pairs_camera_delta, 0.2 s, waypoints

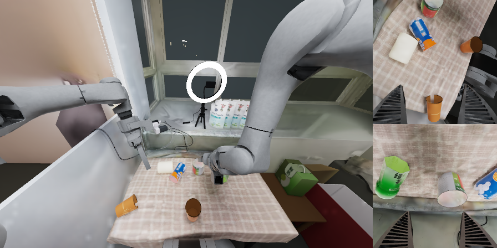R 129 222 657, -2 31 95, -100 0 -2, 99. L -207 191 552, 25 92 30, 47 16 -87, 119. Base. Camera 668, 2 -86 -50

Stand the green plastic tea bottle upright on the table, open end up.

R: position x=+1 y=-2 z=+2 rotation rx=+0.1 ry=+0.3 rz=+0.9 grip=+1 | L: position x=+0 y=+0 z=+0 rotation rx=-0.1 ry=-0.1 rz=+0.0 | base forward=+0 left=+0 turn_left=+0.0
